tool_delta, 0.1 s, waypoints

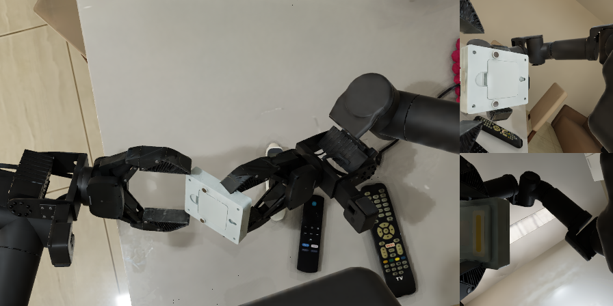R -13 806 99, -83 -36 -43, 8 -83 56, 81. L -42 815 121, 100 4 -7, -7 83 -55, 105. Camera 1074, 0 98 22, 100 0 0

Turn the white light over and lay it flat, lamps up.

R498500485500500500485 L499502444498499500503
